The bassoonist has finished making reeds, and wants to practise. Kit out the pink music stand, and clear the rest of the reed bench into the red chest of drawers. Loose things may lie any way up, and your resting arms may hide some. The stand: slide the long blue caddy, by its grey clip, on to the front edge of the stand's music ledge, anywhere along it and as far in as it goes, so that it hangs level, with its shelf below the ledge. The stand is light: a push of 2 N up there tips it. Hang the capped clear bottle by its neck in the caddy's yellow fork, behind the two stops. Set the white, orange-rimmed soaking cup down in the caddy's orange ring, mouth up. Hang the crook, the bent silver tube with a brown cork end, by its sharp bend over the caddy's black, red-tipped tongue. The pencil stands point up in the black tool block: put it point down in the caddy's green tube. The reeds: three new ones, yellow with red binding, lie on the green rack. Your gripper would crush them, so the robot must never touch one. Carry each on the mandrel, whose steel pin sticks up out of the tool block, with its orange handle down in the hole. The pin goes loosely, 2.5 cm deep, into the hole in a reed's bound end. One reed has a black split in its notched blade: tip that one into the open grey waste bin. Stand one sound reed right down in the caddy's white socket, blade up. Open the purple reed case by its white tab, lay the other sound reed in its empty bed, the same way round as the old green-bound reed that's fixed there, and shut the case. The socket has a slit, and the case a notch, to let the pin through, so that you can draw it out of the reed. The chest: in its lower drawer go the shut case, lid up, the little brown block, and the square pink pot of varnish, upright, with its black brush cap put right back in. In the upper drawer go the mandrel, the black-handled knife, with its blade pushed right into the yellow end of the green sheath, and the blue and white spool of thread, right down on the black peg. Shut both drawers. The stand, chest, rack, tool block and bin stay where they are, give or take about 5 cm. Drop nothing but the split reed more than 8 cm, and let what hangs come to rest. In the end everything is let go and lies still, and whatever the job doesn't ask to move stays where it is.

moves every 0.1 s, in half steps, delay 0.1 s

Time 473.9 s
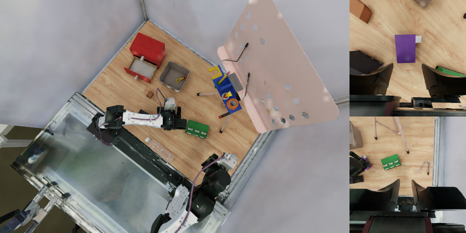C581 R550703231542567561582500442034 L495759293502580560600496501086

L490494535507494504500
L490494533507494504500
L490494528507496504500
L490492526507496504500
L490492526507496504500
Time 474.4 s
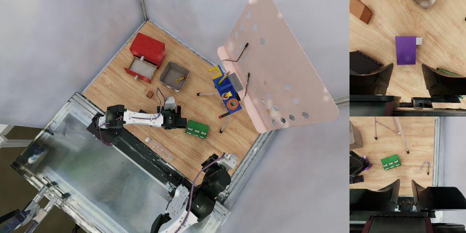C581 R550703231542567561582500442034 L495759295501580560600496503086

L490490526507496504500
L490490526507496504500
L490490526507496504500
L490490526507496504500
L490490526507496504500
L491490522507498504500
L491492516507498504500
L494492507
L495494503
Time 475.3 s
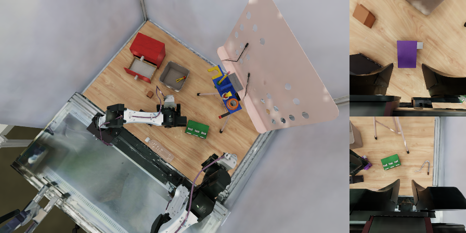C581 R550703231542568560582500442034 L494759298500579562600497505086

L498494501
L498494499
L498494499
L498494499
L498494499
L498494499
L500494500
L501494498
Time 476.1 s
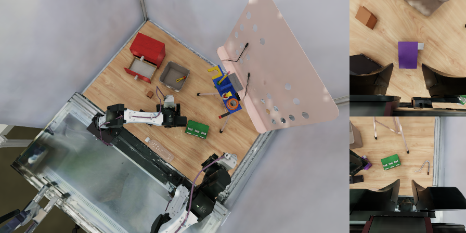C581 R550703231542568560582500442034 L494759298499578562600498505086

L502494499
L505496497
L505496497
L505496497
L505510510
L506522521
L506532529
L503530526
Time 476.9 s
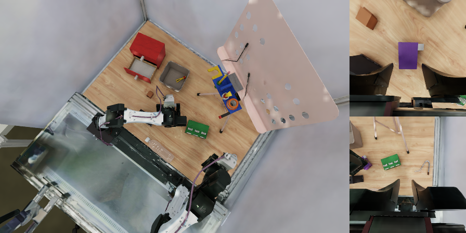C581 R550703231542568560582500442034 L494760299498578563600498506086

L502530521
L506524514
L506524514500506500500
L504524516
L501524517
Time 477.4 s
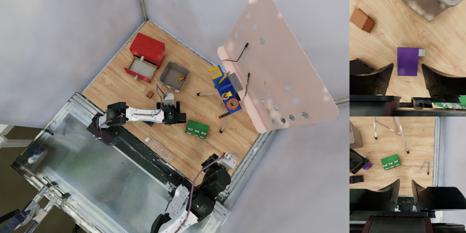C581 R550703231542568560582500442034 L494764303498578563600497506086

L502520513
L503518511
L503520511
L501518511
L500516508
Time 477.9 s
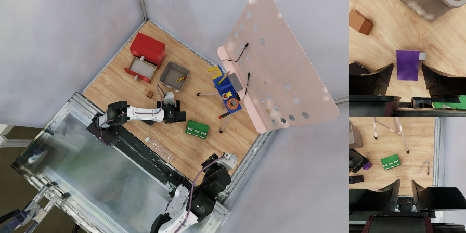C581 R550703231542568560582500442034 L494766305498578563600498506086

L500512506
L501508502
L499508502
L499508502
L499508502
L499508502
L499508502
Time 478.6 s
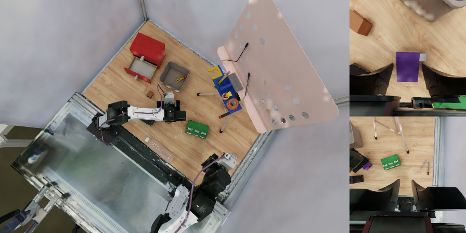C581 R550703231542568560582500442034 L494767305498578563600498506086

L499506502
L501504502
hold
hold
hold
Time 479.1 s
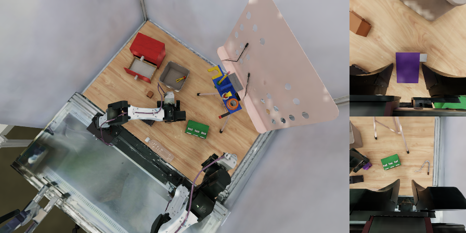C581 R550703231542568560582500442034 L494768305498578563600498504086

hold
L499502502498500499460
L499500502498500499460
L500500500498500499460
L499500498500500500460
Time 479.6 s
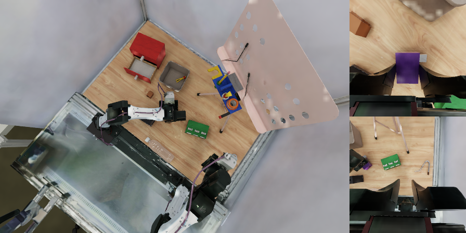C581 R550703231542568560582500442034 L494768306499578563600498504062

L498500499498500499460
L498500499498500499460
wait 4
L498474499
L498448499
L495420503
L495392509499502498490
L491370537500508494490
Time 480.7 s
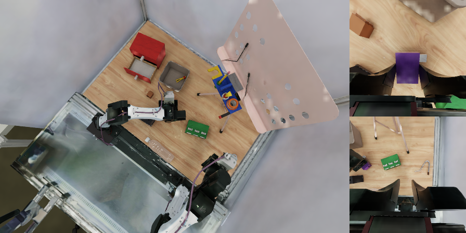C581 R550703231542568560582500442034 L492766306496578563600502504062

L482358561501516490490
L471364577501520488490
L468382580501522490490
L469410570500524494490
L491440539498522493490
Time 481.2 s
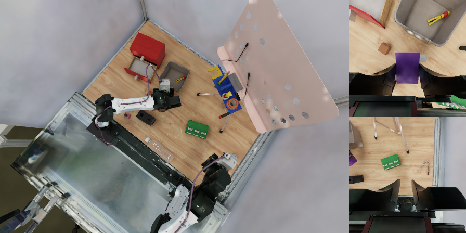C581 R550703231542568560582500442034 L485749320499577563600502499062

L495446538498524491490
L493440544499524489490
L489428559500526485490
L497426551501518484490
L499426552503520482490
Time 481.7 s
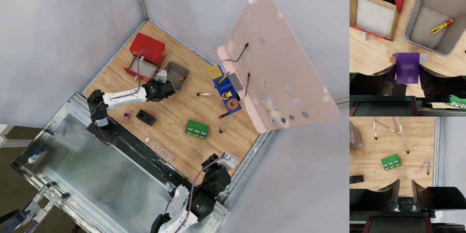C581 R550703231542568560582500442034 L479745331502579561599506489062

L500430550503524484490
L499428560503528482490
L502432551504522480490
L498430556506522481490
L503430555506526481490
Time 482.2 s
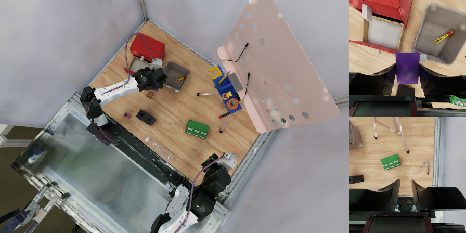C581 R550703231542568560582500442034 L472740344507580560598506481062

L500430565505530483490
L505430554506524481490
L508424559508524479490
L515418563511528476490
L514412579512530474490
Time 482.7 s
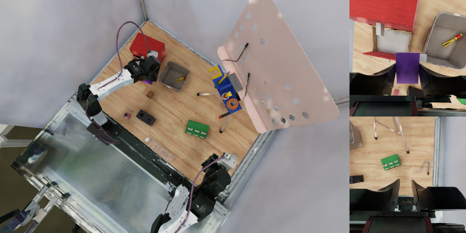C581 R550703231542568560582500442034 L465740353509583555596508472062

L520414568514524473490
L520434568516524475490
L527458558513526477490
L535464546513524479490
L535482535513518479490
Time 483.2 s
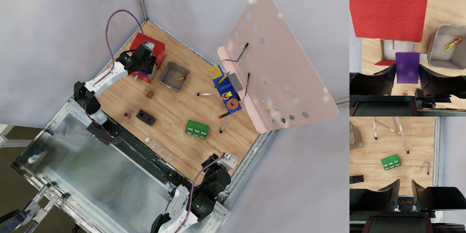C581 R550703231542568560582500442034 L460736365519582555593504462062

L539496524509512482490
L542508512509510482490
L542496512509508482490
L542492514509508482490
L544484515510508480490
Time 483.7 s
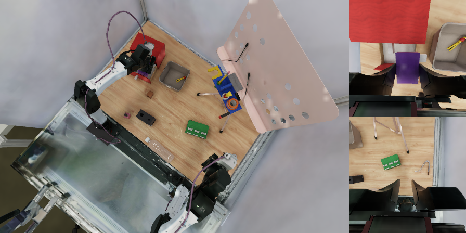C581 R550703231542568560582500442034 L460741366520582554592504460062

L544486515510506480490
L540492514509506482490
L540490514509506484490
L540490514509506482490
L540486514509506482490
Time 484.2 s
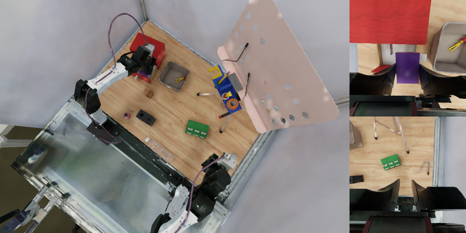C581 R550703231542568560582500442034 L460744366521581554591504460062

L540482514509506482490
L540474514509506482490
L542470514509506482490
L540470514509506484490
L538470511509506484490
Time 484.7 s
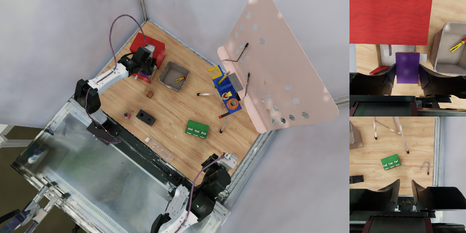C581 R550703231542568560582500442034 L460746366521581555591503460062

L538472511507506483490
L538470511509506484490
L538470511509506484490
L538470511509506484490
L538470511509506484490
L538470511509506484490
L535472510506506485490
L526474510506504487490
L521478508505502491490
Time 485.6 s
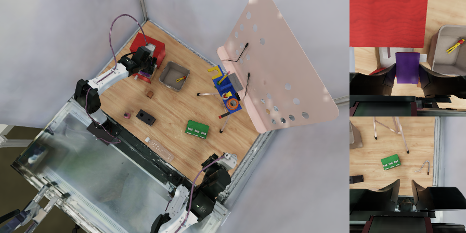C581 R550703231542568560582500442034 L463745367525579556591500459062

L517478507504502493490
L515480506504500493490
L513480506504500495490
L513480506504500495490
L513480506504500495490
L513480506504500495490
L513480506504500495490
L513480506504500495490
L511484505
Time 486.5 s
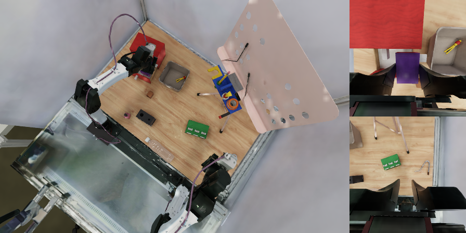C581 R550703231542568560582500442034 L464743368526578557591500458062

L508492500
L503498497
L503500497
L503500497
L501514496
L501526496
L502540494
L498556491498502499490
